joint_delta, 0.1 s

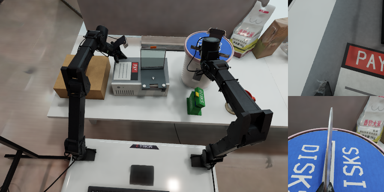R joints 13 85 76 -9 29 10, 472 -290 312, 90 -31 -31, -32 -95 0, 2. L joints -8 137 137 -66 40 59, 528 139 151, 21 -69 -70, -95 -30 0, 0. Camera -186 -9 864, 54 3 -84, 6 -100 1

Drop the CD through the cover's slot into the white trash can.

R500501487516498499498
